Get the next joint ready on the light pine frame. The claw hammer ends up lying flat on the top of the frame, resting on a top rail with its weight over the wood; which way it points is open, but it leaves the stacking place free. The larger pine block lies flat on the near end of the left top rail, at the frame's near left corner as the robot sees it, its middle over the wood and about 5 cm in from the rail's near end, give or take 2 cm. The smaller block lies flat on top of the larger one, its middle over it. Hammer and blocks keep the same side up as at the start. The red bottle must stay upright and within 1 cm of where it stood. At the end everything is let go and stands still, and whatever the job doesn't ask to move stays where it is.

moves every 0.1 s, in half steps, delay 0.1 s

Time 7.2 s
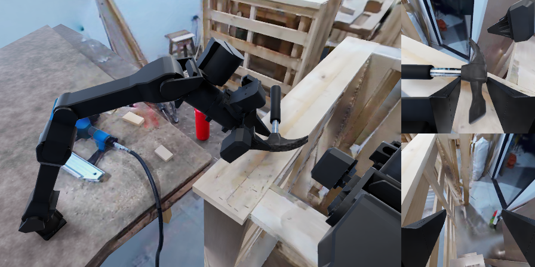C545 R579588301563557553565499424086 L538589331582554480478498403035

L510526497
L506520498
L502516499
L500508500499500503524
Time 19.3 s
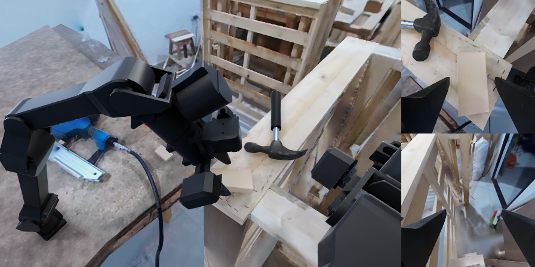C545 R579588301563557553565499424086 L514594311560580493489500401069

hold
L482482504499500498500
L464462505
L430462529499508498500
L405472552500516500500
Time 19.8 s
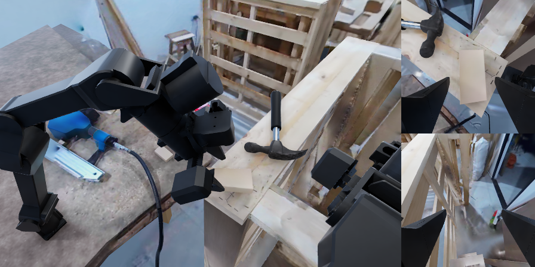C545 R579588301563557553565499424086 L509590312560580493489500401069

L401510578502526506500
L409540590503532510500
L425572600504530518500
L437584598506528519500
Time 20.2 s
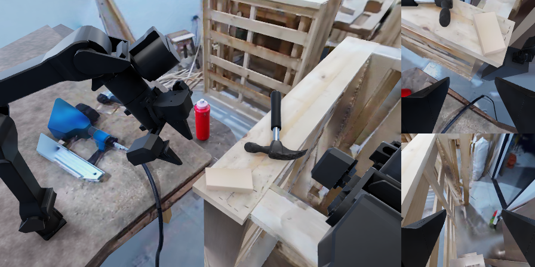C545 R579588301563557553565499424086 L491593329554583483472499404069

L451596596509526520500
L460602597509524520500
L468606596508522518500
L471606598507522515500
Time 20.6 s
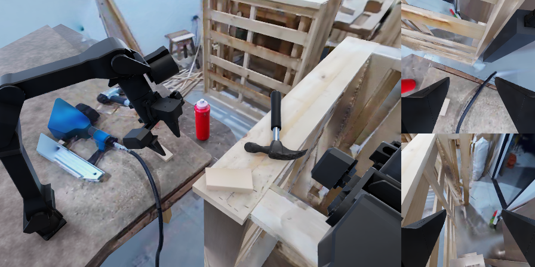C545 R579588301563557553565499424086 L480612348538590478455498411069

L469604598506522511500
L467602599505524509500
L462596596501524504500
L459592595500526500500
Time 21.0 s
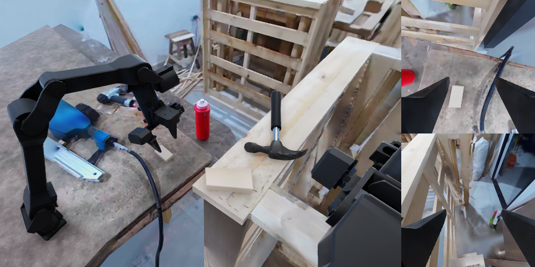C545 R579588301563557553565499424086 L473633368528593475442496419069

L463576579499522498500
L466566564499518496500
L479548538499510496500
L488538521497506499500
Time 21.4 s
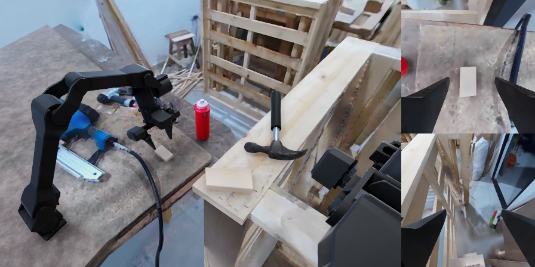C545 R579588301563557553565499424086 L466648382526592470431496428069

L496518508
L499504503
hold
hold
